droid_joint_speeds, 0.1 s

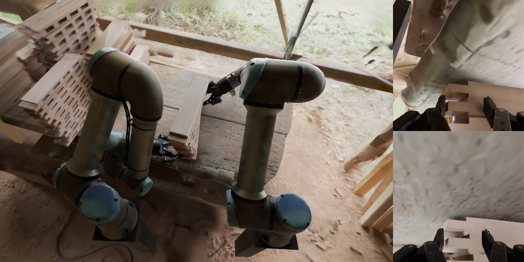R joints 85 -49 90 -107 -39 -120, 618 -13 37, -21 79 -58, -97 -25 1, 56. L joints 56 -46 159 -252 -123 27, 300 86 41, 21 -79 -57, 97 26 0, 55. Camera -198 -3 939, 56 1 -83, 4 -100 1

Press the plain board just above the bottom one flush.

[0.00, 0.01, -0.01, 0.01, 0.00, 0.00, 0.37, -0.01, -0.01, -0.01, 0.02, 0.01, -0.01, 0.37]
